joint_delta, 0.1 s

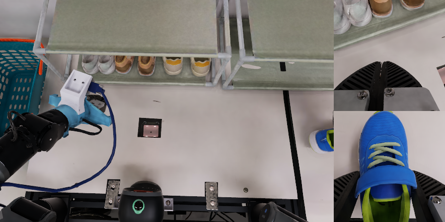R joints -28 85 -46 -29 48 78, 206 -491 222, 1 -42 -91, -100 -6 1, 61. L joints -23 75 -33 2 18 -2, 299 175 226, 55 -20 -81, -35 -94 0, 0. Camera 88 -18 846, 29 0 -96, 3 -100 0

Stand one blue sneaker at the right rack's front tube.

R501494497502502496460
